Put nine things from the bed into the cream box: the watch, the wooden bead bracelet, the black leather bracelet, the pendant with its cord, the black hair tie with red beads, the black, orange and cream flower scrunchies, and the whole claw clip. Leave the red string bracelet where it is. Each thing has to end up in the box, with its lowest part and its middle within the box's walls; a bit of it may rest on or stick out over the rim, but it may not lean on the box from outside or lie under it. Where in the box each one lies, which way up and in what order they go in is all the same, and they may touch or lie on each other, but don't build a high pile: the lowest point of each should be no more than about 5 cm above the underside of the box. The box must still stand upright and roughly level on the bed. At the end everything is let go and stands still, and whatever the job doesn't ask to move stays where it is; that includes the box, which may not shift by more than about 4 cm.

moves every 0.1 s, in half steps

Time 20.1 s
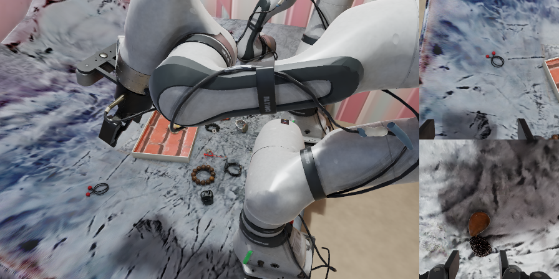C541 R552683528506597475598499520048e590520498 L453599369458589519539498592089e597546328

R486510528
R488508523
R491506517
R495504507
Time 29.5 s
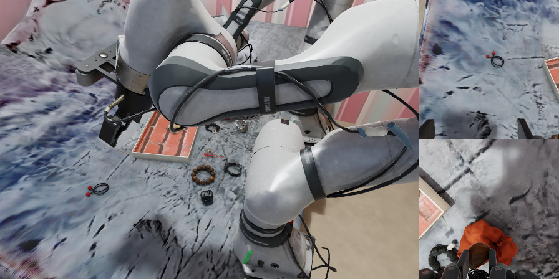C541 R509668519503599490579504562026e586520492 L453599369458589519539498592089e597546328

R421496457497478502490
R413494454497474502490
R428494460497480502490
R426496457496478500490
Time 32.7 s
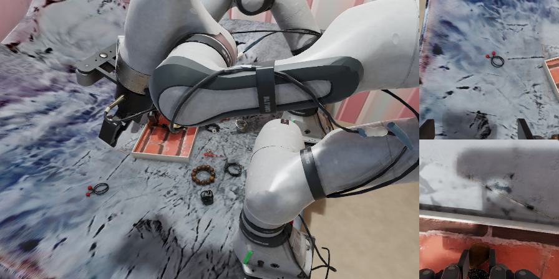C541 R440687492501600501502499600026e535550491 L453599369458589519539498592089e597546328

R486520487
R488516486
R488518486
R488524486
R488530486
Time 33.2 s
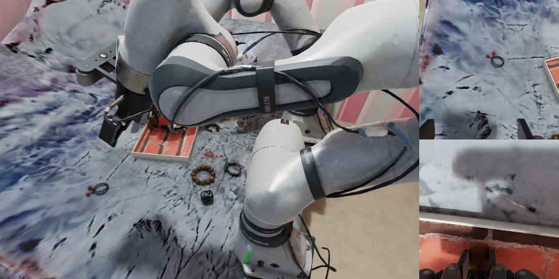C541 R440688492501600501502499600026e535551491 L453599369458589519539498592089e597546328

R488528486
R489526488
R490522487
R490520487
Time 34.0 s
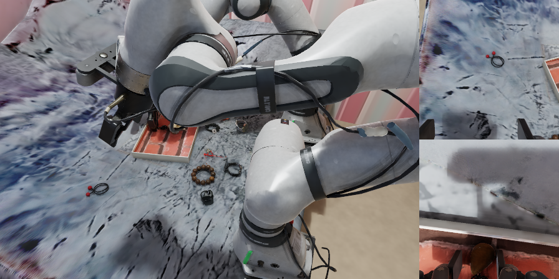C541 R439692491500600500501500600042e533553491 L453599369458589519539498592089e597546328

R495498496
R497490499
R500492500
R503492501
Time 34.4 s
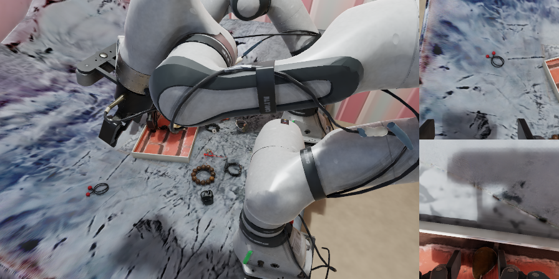C541 R438692490499600500500500600045e532553491 L453599369458589519539498592089e597546328

R504494500
R504494500
R505494502
R505494502
R504494500
R505494502
R507496501
R507498501
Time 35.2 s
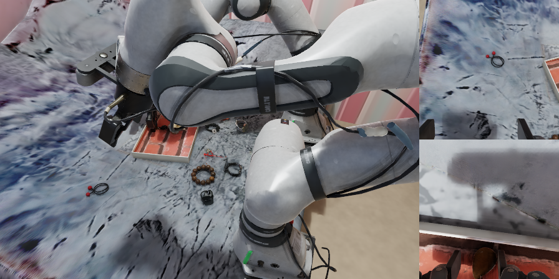C541 R438692490499600500501500600045e533553491 L453599369458589519539498592089e597546328

R507498501
R507500501
R507500501
R507500501
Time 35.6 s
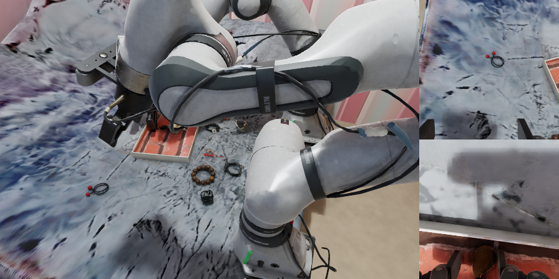C541 R438692490499600500501500600045e533553491 L453599369458589519539498592089e597546328

R504500500
hold
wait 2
R500476500
R503450501
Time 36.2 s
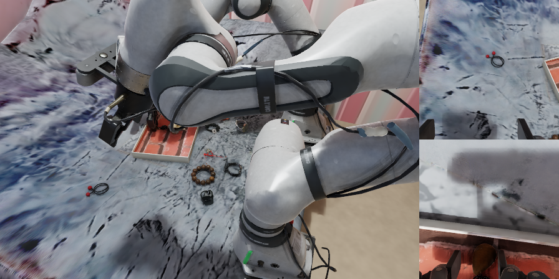C541 R439691491499600500501500600045e534552491 L453599369458589519539498592089e597546328

R531418499500488496500
R558394498500478491500
R586406498499472489500
R601428501499468489500
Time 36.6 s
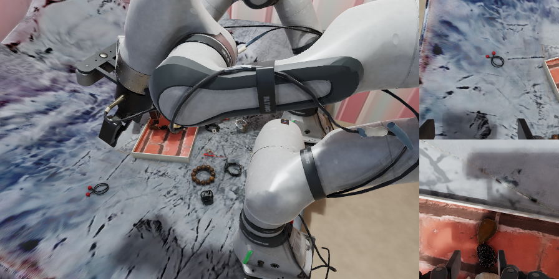C541 R445678490502600500495500600045e541544491 L453599369458589519539498592089e597546328

R611452502499468489500
R591474502500472491500
R590488501498472492500
R590494501498472492500
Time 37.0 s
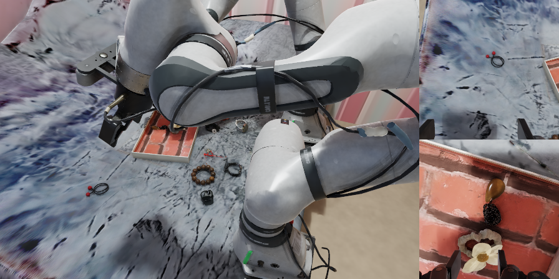C541 R457674490507600500485501599045e548537491 L453599369458589519539498592089e597546328

R597496501497470490500
R577494503496474493500
R579494502496474493500
R582494503496472493500
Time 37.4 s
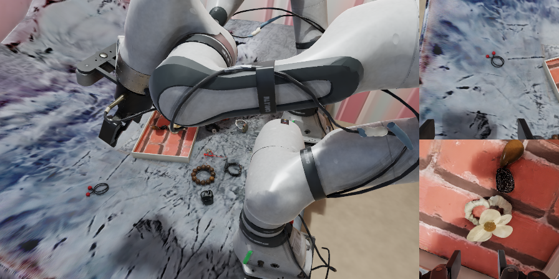C541 R471674490513599500473503596045e555532491 L453599369458589519539498592089e597546328

R590496501494470494500
R573496500495474496500
R575494499495474496500
R577494498494474497500
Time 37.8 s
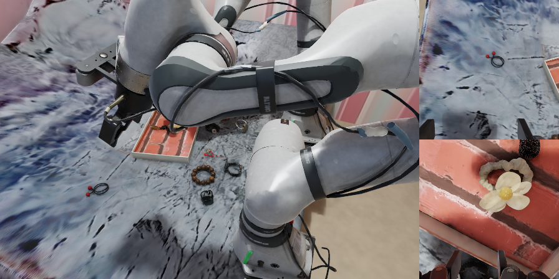C541 R483675490517599500464506593045e560529491 L453599369458589519539498592089e597546328

R584496499493472495500
R568496499492476498500
R570494498492476498500
R571494497490474499500
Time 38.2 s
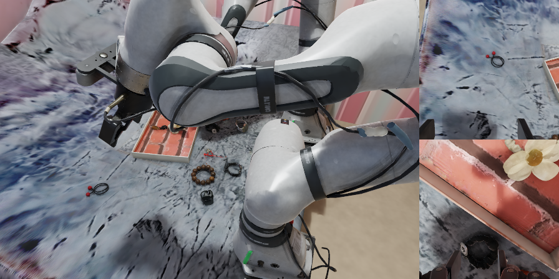C541 R496676491522598501454509588045e565526490 L453599369458589519539498592089e597546328

R579494495489472497500
R562494493490478499500
R564494492488478500500
R567494493488478500500
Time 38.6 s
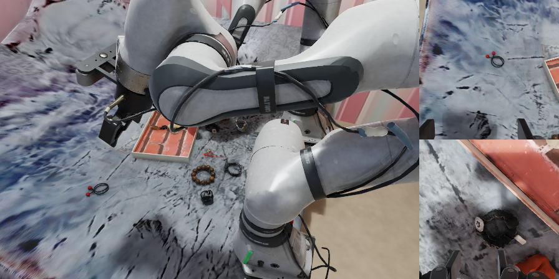C541 R510676491527596501444515582045e572524489 L453599369458589519539498592089e597546328

R576496492487474498500
R561494494488478500500
R562494493488478500500
R564494492487478501500
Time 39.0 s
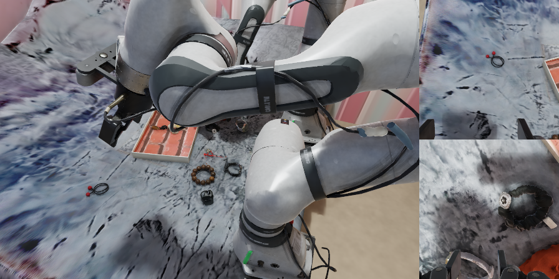C541 R523677491531595501437520575045e578522487 L453599369458589519539498592089e597546328

R572496494487476501500
R556494494488480502500
R550494495488480502500
R540496494489482504500
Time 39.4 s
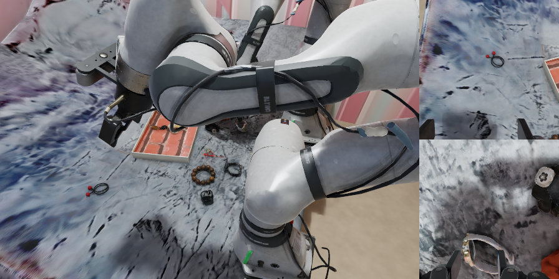C541 R534678491535594501432525569045e583521486 L453599369458589519539498592089e597546328

R534496495489484504500
R528498493489486504500
R517496493490488506500
R508500493491490505500
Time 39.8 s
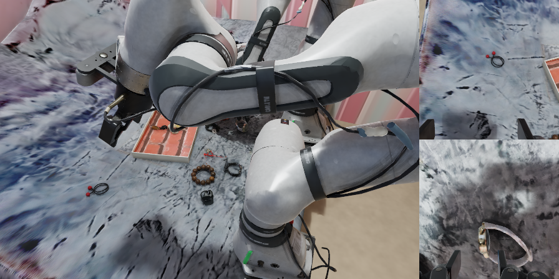C541 R543678491537593500428529563045e587520485 L453599369458589519539498592089e597546328

R499502494492492507500
R493504492492492507500
R492506493493494508500
R489506492491494509500
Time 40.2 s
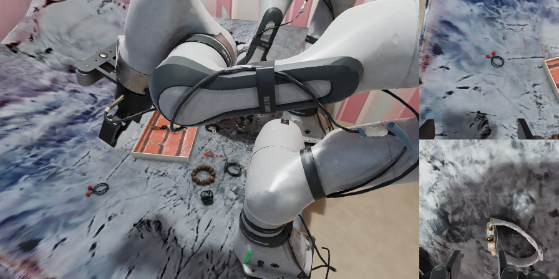C541 R546679491539592501427530561045e588520485 L453599369458589519539498592089e597546328

R489506492491494509500
R484504493493494508500
R478502494493496508500
R474500494494496510500
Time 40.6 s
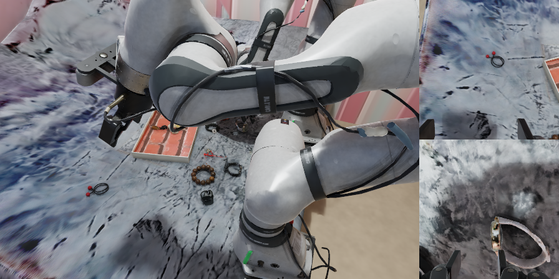C541 R548680491539592500426531560045e588520485 L453599369458589519539498592089e597546328

R471498493494498510500
R471498493494498510500
R472498495494498510500
R476498495495498507500
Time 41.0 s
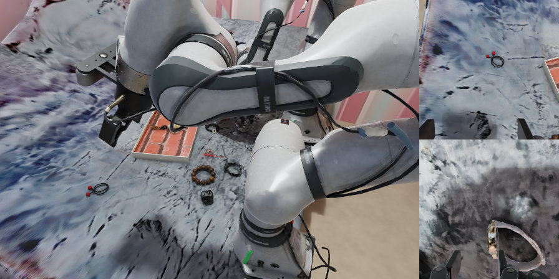C541 R547680490537593500425530560045e588520485 L453599369458589519539498592089e597546328

R484498495496498505500
R490498499
R495498498
hold
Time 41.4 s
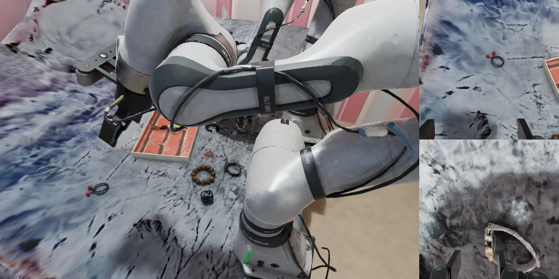C541 R545680490535594498424529558045e589520485 L453599369458589519539498592089e597546328

hold
hold
hold
hold
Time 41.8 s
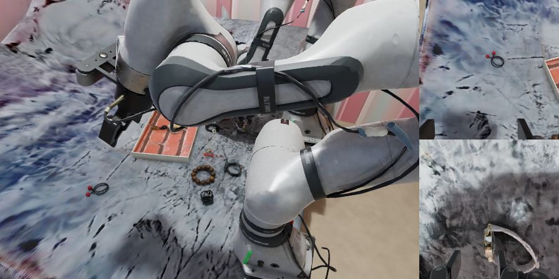C541 R545680490535594498424529558045e588520485 L453599369458589519539498592089e597546328

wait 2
R499514507498502501500
R497528515497502502500
R497540515
R500552512
R503550510
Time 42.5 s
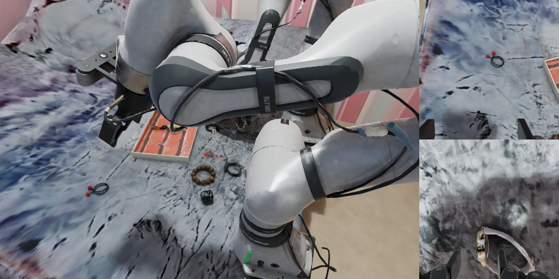C541 R544683491533594496424529559045e585520487 L453599369458589519539498592089e597546328

R505546509
R501536511
R500528512
R498520513
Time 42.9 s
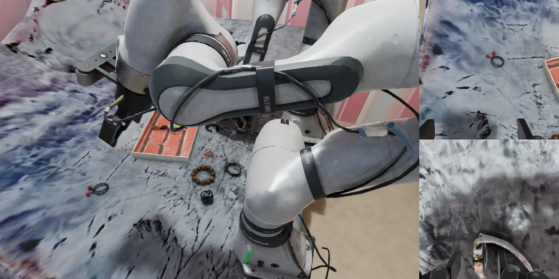C541 R544688490534594495425530559045e579522488 L453599369458589519539498592089e597546328

R498514513
R498512513503498501485
R498510513503498501485
R500508512503498501474
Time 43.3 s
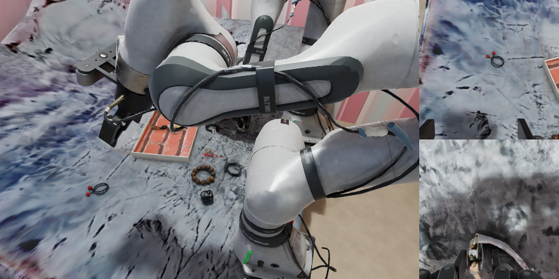C541 R544689491533594496424529558031e577522489 L453599369458589519539498592089e597546328

R501506506502500499484
R501504502502500499470
R499500498502502499478
R498500497501502502486
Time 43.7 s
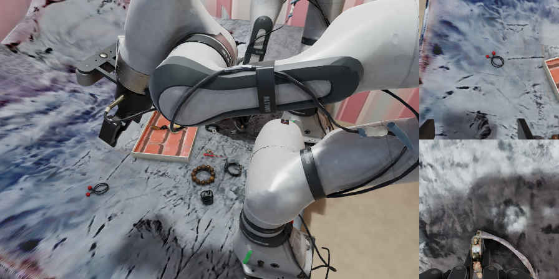C541 R544689492534594496424529558013e576523489 L453599369458589519539498592089e597546328

R498500497500502500487
R499484498500500500487
R499470498
R495440498
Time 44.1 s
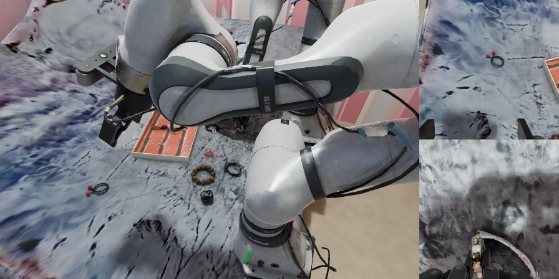C541 R544689492533594497424529558013e577522489 L453599369458589519539498592089e597546328

R492410498
R470380500
R451362498
R459388493
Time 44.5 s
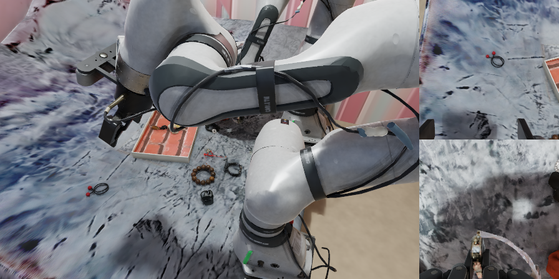C541 R538676495534594499424528559013e588520486 L453599369458589519539498592089e597546328

R479424487
R501460481493500499490
R515482478492500498490
R517488477492500498490
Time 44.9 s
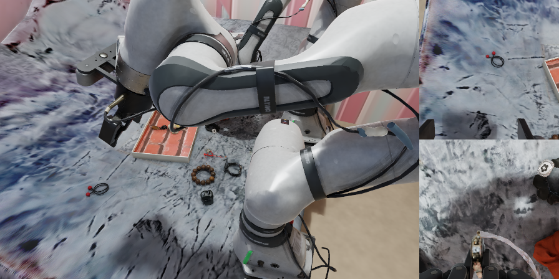C541 R535670495533594499425527560013e594519484 L453599369458589519539498592089e597546328

R513488482495498498490
R507490487
R505492493
R503496498
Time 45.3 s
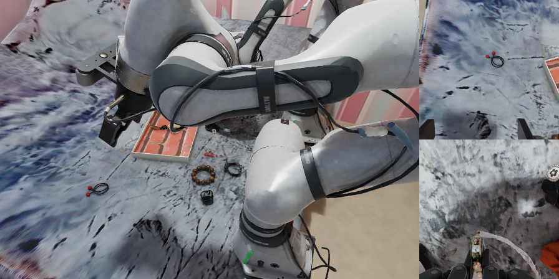C541 R536669492534594497424529559013e596519484 L453599369458589519539498592089e597546328

hold
hold
hold
hold
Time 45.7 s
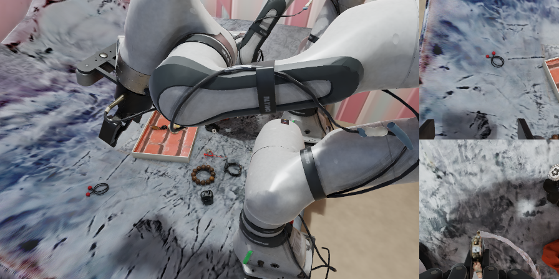C541 R537668492533594497424529559013e597519484 L453599369458589519539498592089e597546328

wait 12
R472502504502504503490
R448500506504510507490
R421500510506516510490
R404500512507520512490
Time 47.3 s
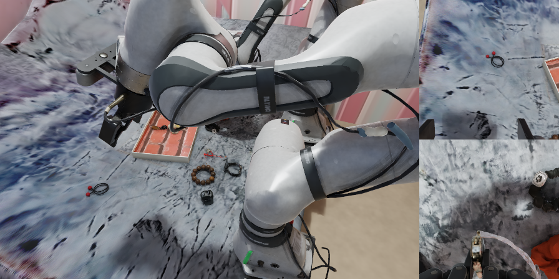C541 R531668493530595497425525561013e595519484 L453599369458589519539498592089e597546328

R399502512507522512490
R398504513508522514490
R395506513508522514490
R395506513508524514490
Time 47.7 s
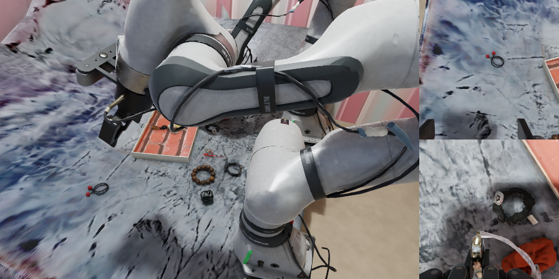C541 R516667494522598496430518569013e588520486 L453599369458589519539498592089e597546328

R419506511508518510490
R417506512508518510490
R414504514509518511490
R403504515510520513490
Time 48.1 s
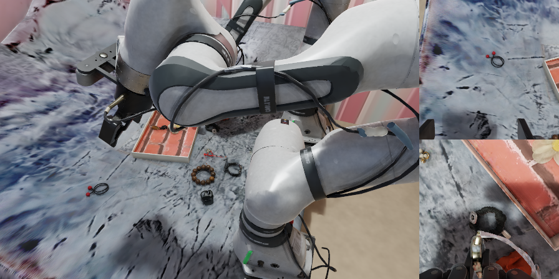C541 R506667495517599496435514575013e582521488 L453599369458589519539498592089e597546328

R421504514508516510490
R418512513508518510490
R414520514507520512490
R403526515508522514490
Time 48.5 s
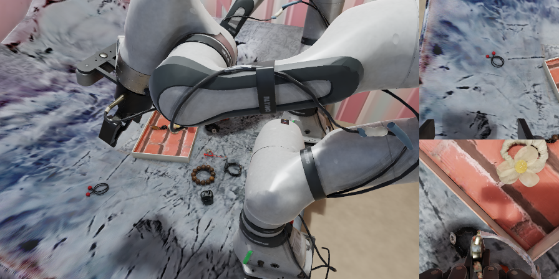C541 R492668497509600497442508581013e575523490 L453599369458589519539498592089e597546328

R426522511508516510490
R439544509506516510490
R450562509506516510490
R458572507506518510490
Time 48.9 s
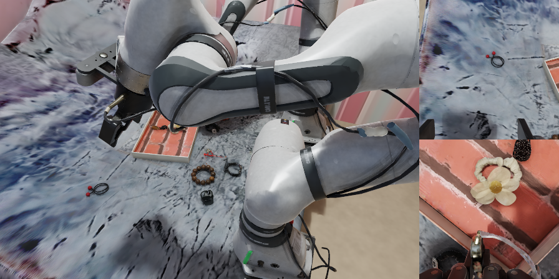C541 R484673498503600498449504586013e567526492 L453599369458589519539498592089e597546328

R469562506505514509490
R476554502503508505490
R481546499504504503490
R485538497
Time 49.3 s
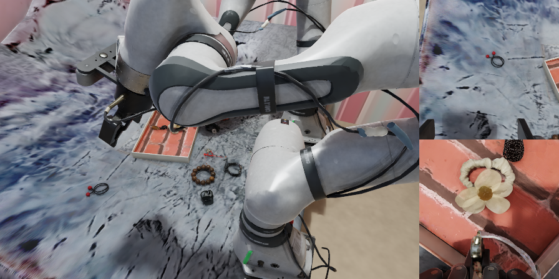C541 R482681499501600498452503588013e560529494 L453599369458589519539498592089e597546328

R487534498
R487530498
R489522497
R489520497
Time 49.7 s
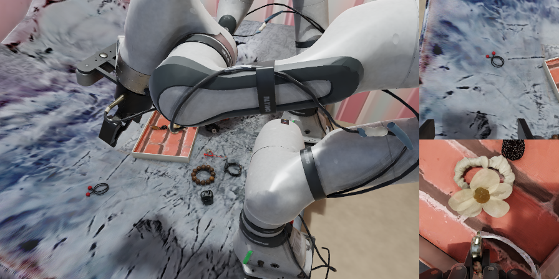C541 R481685499501600498452503588013e557531495 L453599369458589519539498592089e597546328

R490518494
R493520495
R493520495
R493516495
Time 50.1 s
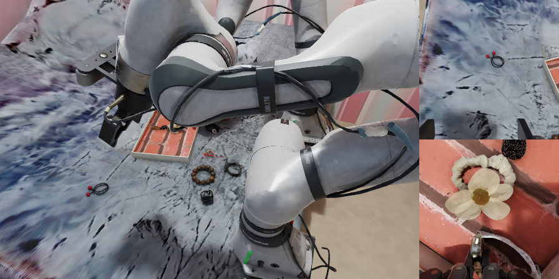C541 R481688499501600498452503588013e555533495 L453599369458589519539498592089e597546328

R493510495
R493504495
R493504495
R493504495504502503520
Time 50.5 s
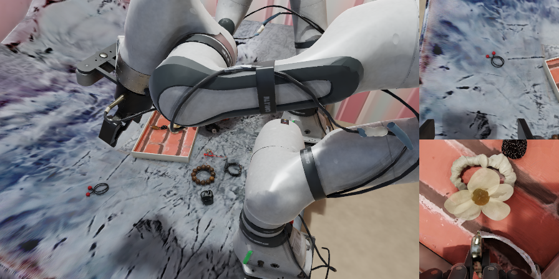C541 R481688499502600498452502588013e554533495 L453599369458589519539498592089e597546328

R493504495504502503520
R493504495504502503520
R495504496504500503511
R498502497
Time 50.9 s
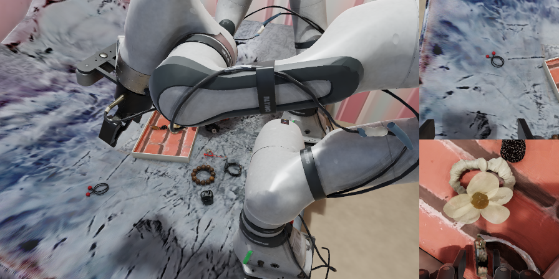C541 R480689499500600500453501588033e554533495 L453599369458589519539498592089e597546328

hold
hold
hold
hold
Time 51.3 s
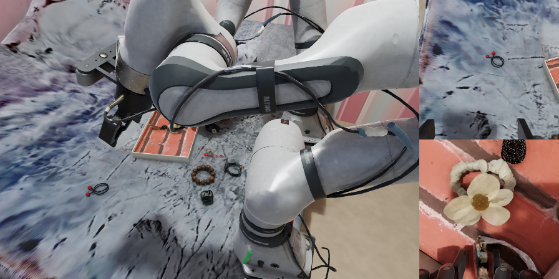C541 R480689498500600500453500588033e553533494 L453599369458589519539498592089e597546328

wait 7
R503480501
R503460501
R512424505499502498500
R524394507
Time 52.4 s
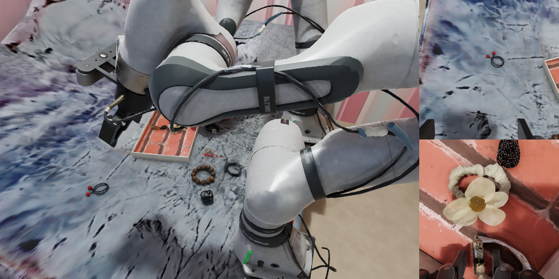C541 R479687499499600501453499588033e555533494 L453599369458589519539498592089e597546328

R560386517498504497540
R590388526496506497540
R613424531496506497540
R623456532495504496540
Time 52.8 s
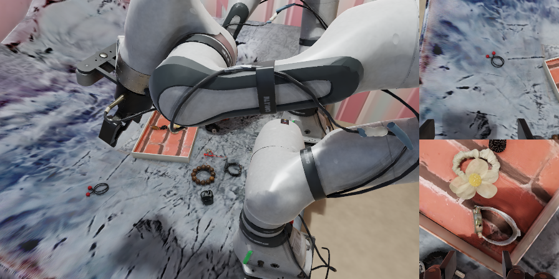C541 R487672504498600502457498590059e570525492 L453599369458589519539498592089e597546328

R619482530495502496535
R614500528494502497526
R603508530495502498517
R590510530496502500508
